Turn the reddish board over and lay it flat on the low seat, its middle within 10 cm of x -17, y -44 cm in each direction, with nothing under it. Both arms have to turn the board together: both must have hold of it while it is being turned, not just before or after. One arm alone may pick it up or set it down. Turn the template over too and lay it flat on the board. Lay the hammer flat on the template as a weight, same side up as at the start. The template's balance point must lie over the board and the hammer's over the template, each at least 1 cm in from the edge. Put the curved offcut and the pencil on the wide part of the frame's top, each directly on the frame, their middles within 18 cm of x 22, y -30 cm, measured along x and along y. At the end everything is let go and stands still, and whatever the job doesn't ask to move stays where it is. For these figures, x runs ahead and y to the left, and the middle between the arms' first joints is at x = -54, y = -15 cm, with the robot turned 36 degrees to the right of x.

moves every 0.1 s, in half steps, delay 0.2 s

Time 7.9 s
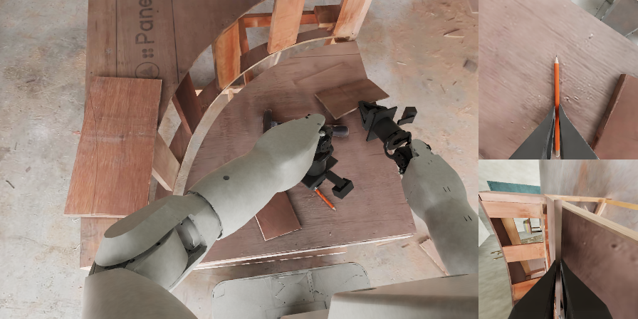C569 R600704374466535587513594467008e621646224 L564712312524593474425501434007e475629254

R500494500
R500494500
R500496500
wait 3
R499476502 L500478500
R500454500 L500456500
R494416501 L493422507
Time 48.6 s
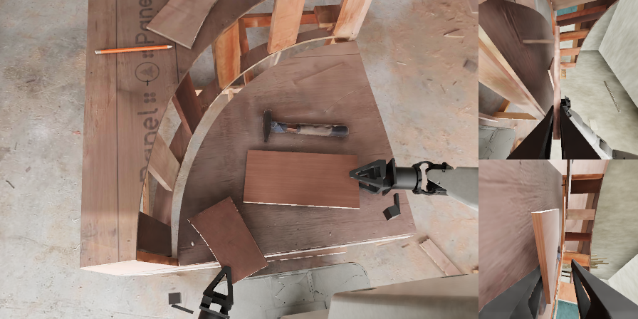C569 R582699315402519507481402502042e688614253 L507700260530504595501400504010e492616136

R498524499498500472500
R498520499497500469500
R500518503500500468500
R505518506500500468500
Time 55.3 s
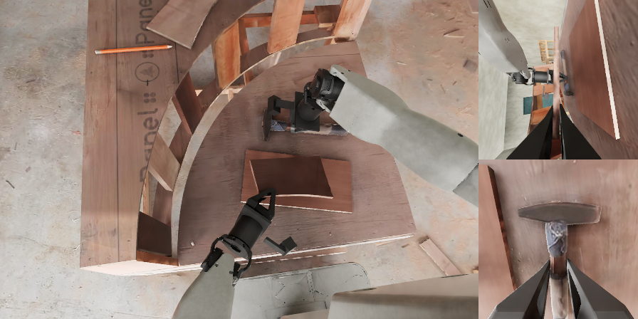C569 R551710354484599502506499600028e629633274 L532686303554522581485597483010e468628165

L502496501
L500496500
L500496500
L503496500
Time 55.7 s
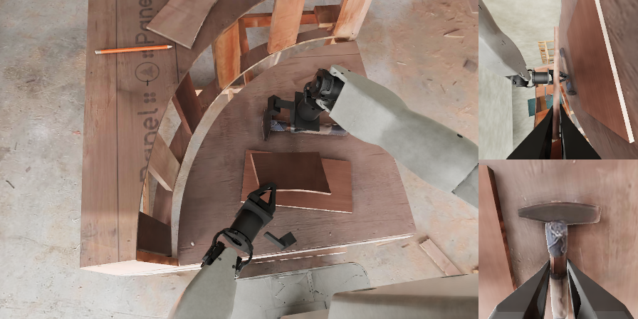C569 R551710355484599502506499600028e629633273 L532686305553522582480597486010e468629168

L503496500
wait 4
R500474500 L521516505
R500448500 L542534510498500499491
R512416501502498501490 L554542511
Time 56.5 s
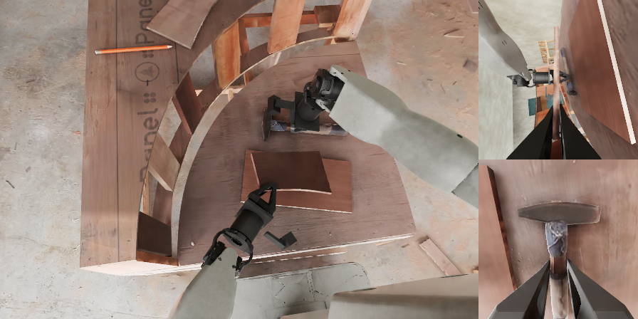C569 R551710354484599502506499600028e629633273 L533686305553521582481597487010e469629168

R521398508503494502490 L546534518498500499491
R555402519504484501490e568480511 L524526514
R580418515506476499490e579478506 L503526510
R575448504506478499490 L495528504
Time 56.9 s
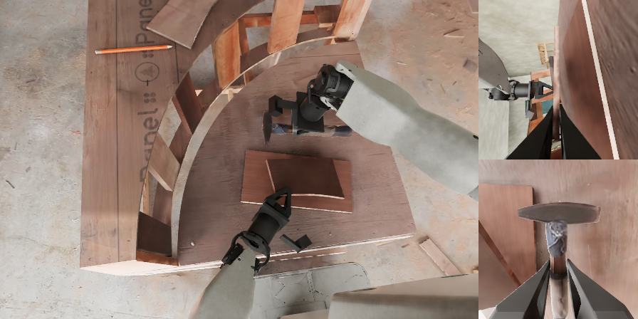C569 R551698348483598497501503600028e636632273 L543694305555522581483597484010e475633171

R563468493501482498490 L496530502
R539484500501490498490 L496518502499500502534
R512488501 L499506504500500500534
R497488505 L500498503502500501527
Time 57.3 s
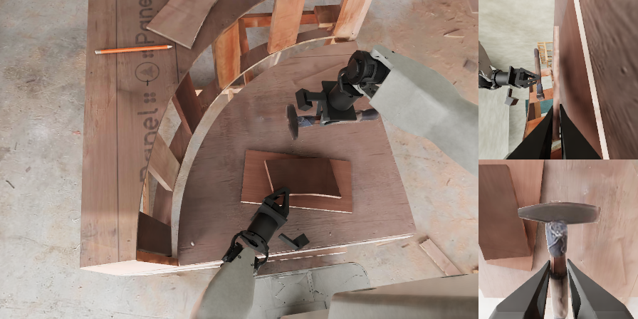C569 R565690349485599497487501599028e648628274 L542699306554522581483597485013e477635173

R497486508 L499500502500500503507
R499488509
R499490509
R500490510
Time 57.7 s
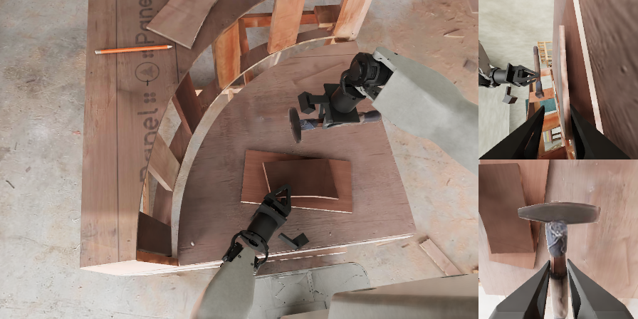C569 R565690348485599496486502599028e650628273 L542699306554522582483597485042e477635173

R501492508 L500508500491500509500
R501494506 L500512500485500519500
L500508503482500522500
L503506502482502522500
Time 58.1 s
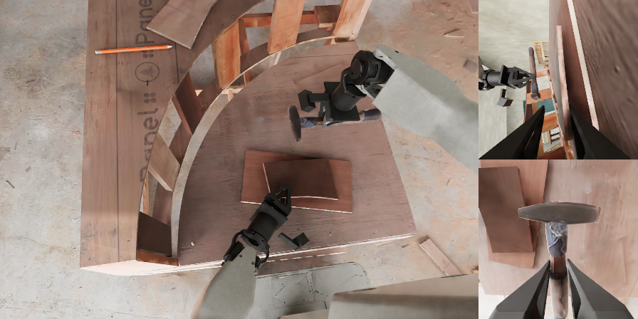C569 R565689349484599497486501599028e650628274 L542701306552528581479596480042e477635173

L502508501482502522500
Re491508491 L499504504485500521500
Re491508491 L484498491492500511500
R497502498 L472494478
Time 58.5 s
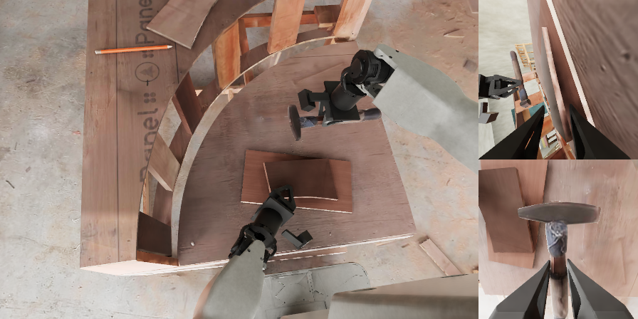C569 R565688349484599497486500599028e650628274 L543703306547547575464587468042e476634174

R496504492 L456500465
R498502496 L452506454
L453494455
L457478457
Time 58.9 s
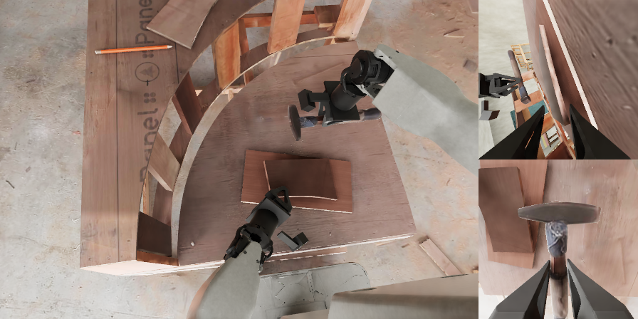C569 R565689349484599497486500599028e649628273 L538701303545549574461586467042e472632172

L464470465
L470472469
L485486480
L492496490
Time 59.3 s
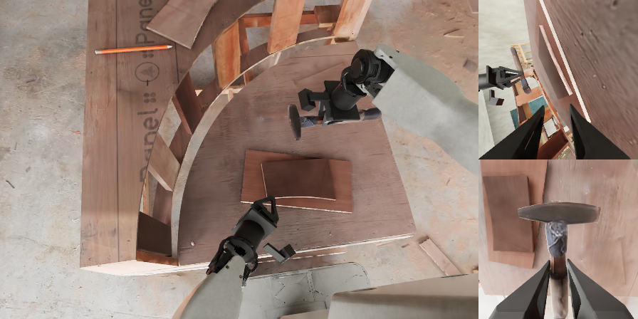C569 R565688349484599497486500599028e649629273 L530697297545549574461586467042e465626166

L498502496
hold
hold
R493504478 L484486489497490493500
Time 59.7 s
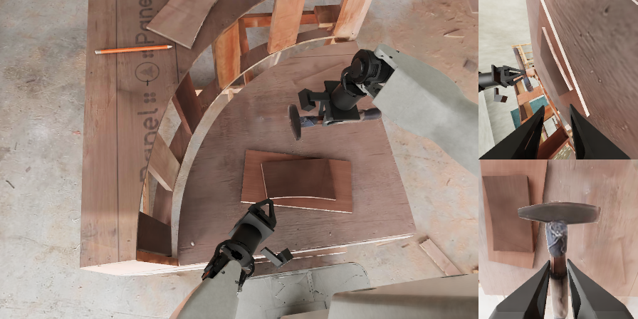C569 R565688349484599497486500599028e649629272 L529695295546549574460586467042e463624163

R487506456 L469466478495482489500
R475512421500502500490 L456450462491474484500
R485512441 L469464461492480487500
R480514427499502502490 L457454453490474483500
R474518404e497530432 L443442448488468479500
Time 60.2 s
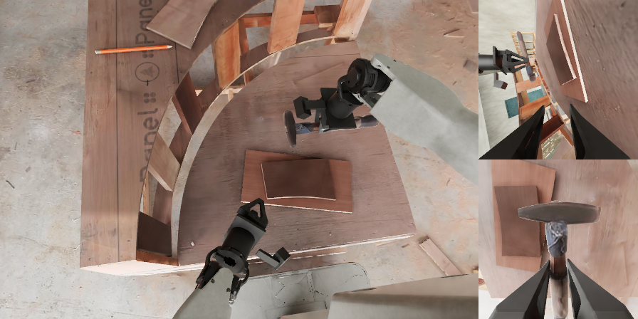C569 R561688341483599499487499599028e649631268 L522687292539548578473588460042e462619156

R462514383500504500490e491536418 L435422450488462475500e489430424
R464532392 L450442446488470479500e486434436
R465546407 L464456453490478483500e487444452
R484562450 L485480472495490494500
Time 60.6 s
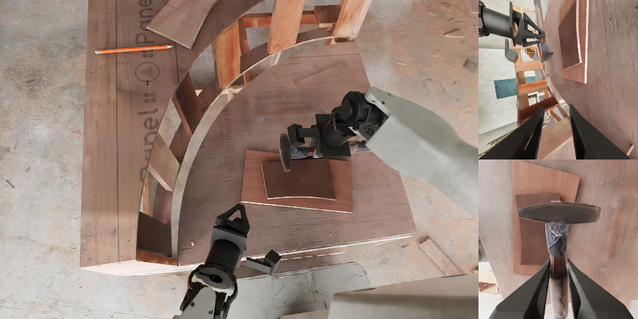C569 R557691325484599500490498599028e650635257 L511676286528548583494587451042e462611145

R498564489e462524446 L499498487
R503550510e459522454
R495538494 Le474492513
R488528479 Le467490516
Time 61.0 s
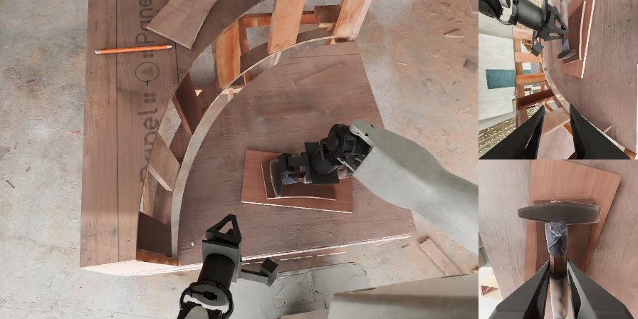C569 R555702317485599499490499599028e646640247 L508672280525550583503585448042e460604140

R494522488
R498512499500500500533e484506484
R498508499500500500533e486506485
R496506495500500500528
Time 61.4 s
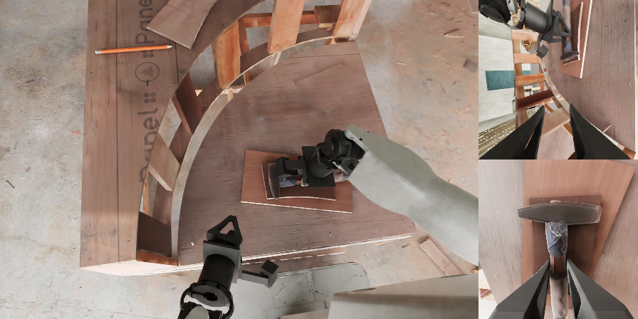C569 R554706315484599498489500599030e642641243 L508672279525551582501585447042e457603141

R498508489498500499508
R501510491
R503510492
R502506494
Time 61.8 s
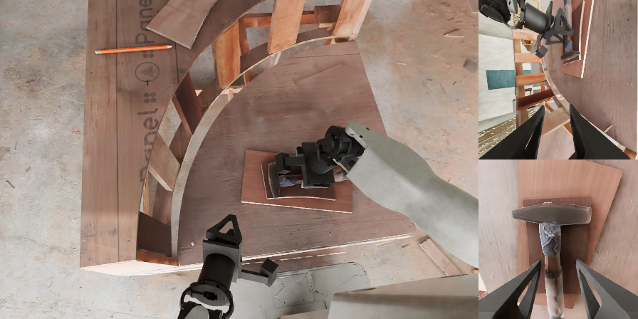C569 R553706317483599499490499599058e640642243 L508672280525550583502585448042e457603141

R501478498
R501454498
R505428503500500503500 Le475492514
R516414511e518496503 Le467490519
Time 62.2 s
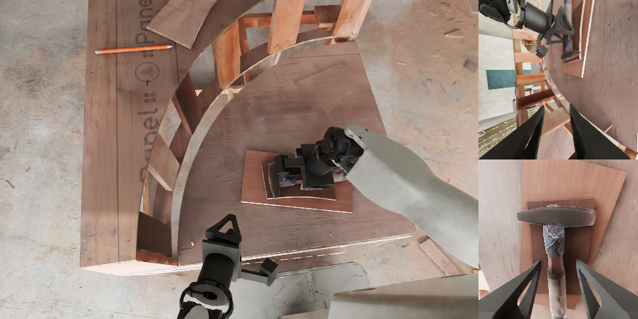C569 R552704315483599498490500599058e641642243 L508672280525550583502585448042e456603142

R546412532502500511500e531492495
R563420542501500520500
R592438547498500523500
R603452545496500524500 Le470490518
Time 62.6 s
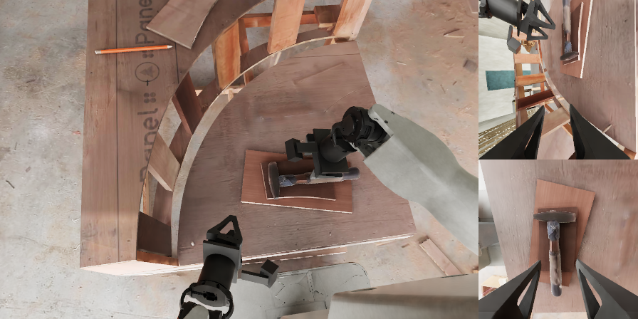C569 R556686319476597498489499599058e645640244 L508672280526550582501585447042e452602144

R595460539495500521500 Le464488524
R582464536496500519500
R560472525497500515500e553476505
R546484515498500510500e549476507
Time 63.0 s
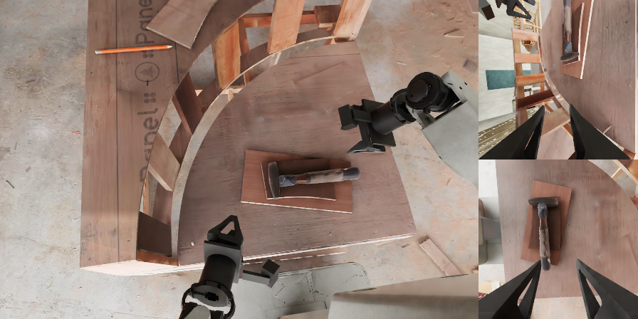C569 R575674330460592497490499599058e656637243 L508672280526550583502585448042e450601146

R527494507 Le476492517
R514498508 Le476492517
hold
R497504498
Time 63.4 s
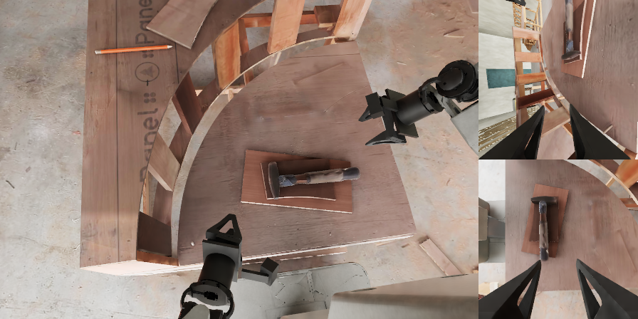C569 R583670333454589496490499599058e664634243 L508672280525550583503585448042e448601147

hold
hold
hold
hold
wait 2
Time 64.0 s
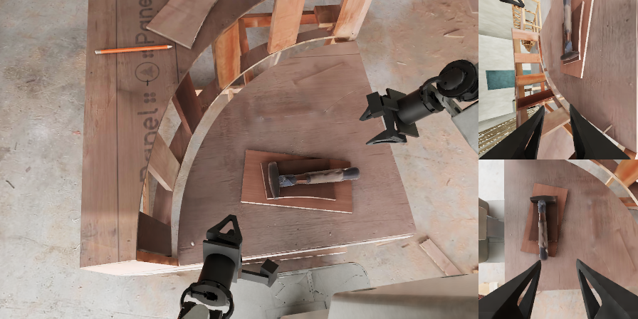C569 R583671333454589496490499599058e664633243 L508672280525550583502585448042e446600148

hold
hold
hold
hold
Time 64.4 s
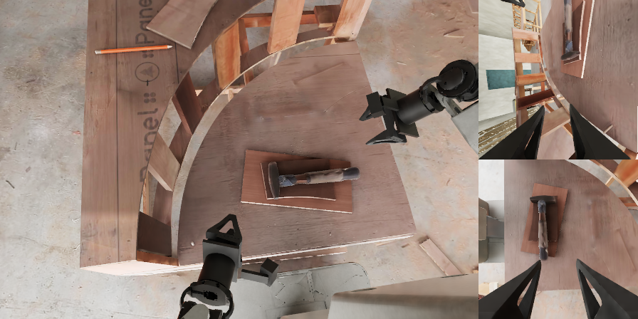C569 R583671333454589496490499599058e664633243 L508672280525550583502585448042e446600148

hold
hold
hold
hold
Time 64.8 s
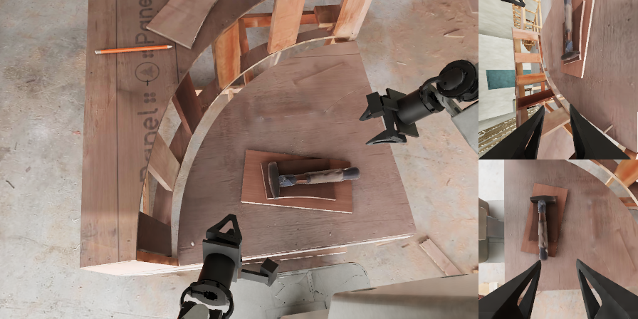C569 R583671333454589496490499599058e664633243 L508672280525550583502585448042e446600148

hold
hold
hold
hold
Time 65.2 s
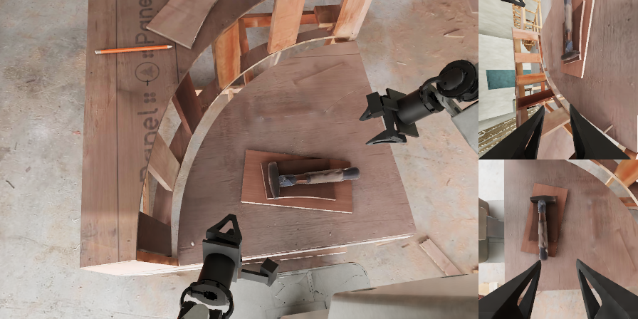C569 R583671333454589496490499599058e664633243 L508672280525550583502585448042e446600148

done
